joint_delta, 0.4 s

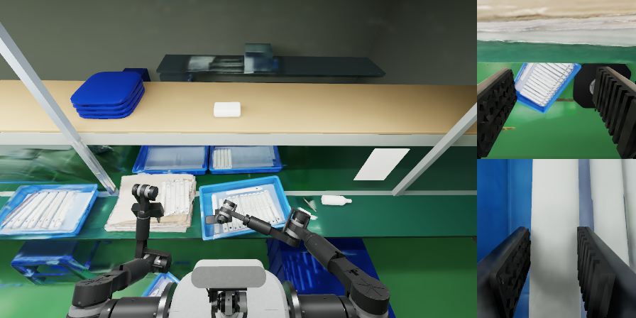R joints -36 103 22 -66 23 78 63, 527 95 81, 46 18 -87, 15 -98 -13, 27. L joints -118 -95 98 -111 0 140 -11, 477 435 167, -2 -1 -100, 2 -100 1, 51. Camera -85 -8 1253, 69 -2 -72, -1 -100 2

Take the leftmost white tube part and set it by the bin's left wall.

R500500500500500500500473 L463488586579463422410499
